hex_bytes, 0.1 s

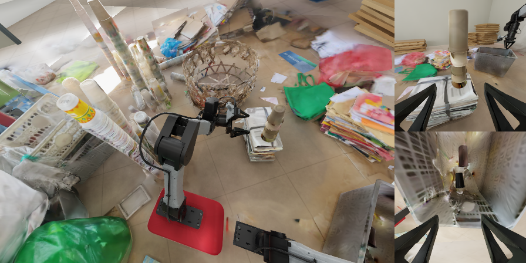R 583 653 -180, -6 100 2, 81 6 -59, 77. L 146 590 364, 98 13 -15, -15 -1 -99, 87. Camera 948, -12 86 50, 99 14 0

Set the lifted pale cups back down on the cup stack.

7FF8017E98008008003458008008008008008001B3
